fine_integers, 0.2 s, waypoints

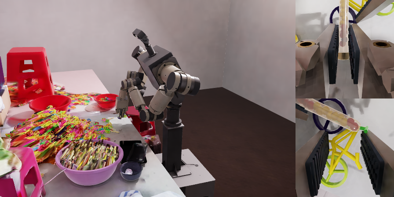R 402 -82 64, 24 13 -96, 47 -88 0, 28. L 418 -34 83, 2 -46 -89, -100 -4 0, 8. Base. Camera 784 1813 898, -28 -90 -34, -95 30 0
40207,-8231,6405,-29510,-7445,-4136,2785,41761,-3443,8339,19956,-19246,4806,818,0,0,0

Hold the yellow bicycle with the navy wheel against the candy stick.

40225,-8249,6426,-29520,-7435,-4140,32,41751,-3443,8183,19961,-19234,4795,0,-12,8,-1
